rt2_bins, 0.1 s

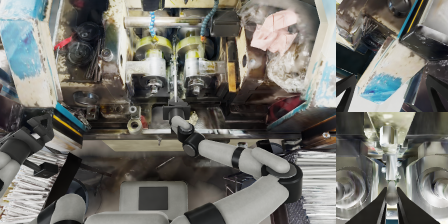R 467 -131 198, 87 0 -49, 0 100 0, 12. L 276 255 472, 77 1 -63, -35 84 -41, 89. Camera 104 -97 1080, 33 0 -94, 0 -100 0

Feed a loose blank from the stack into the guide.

0 138 128 128 128 128 128 255 128 128 128 128 128 128 2
